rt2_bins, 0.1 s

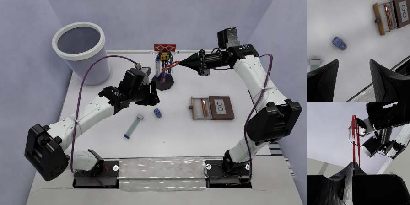R 337 -71 359, 7 94 -33, -91 -8 -40, 3. L 274 44 191, 52 -54 -66, -33 -84 42, 54. Camera -112 42 851, 49 0 -87, -1 -100 0

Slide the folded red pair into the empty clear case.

0 128 128 128 128 128 128 255 127 133 119 139 136 123 96
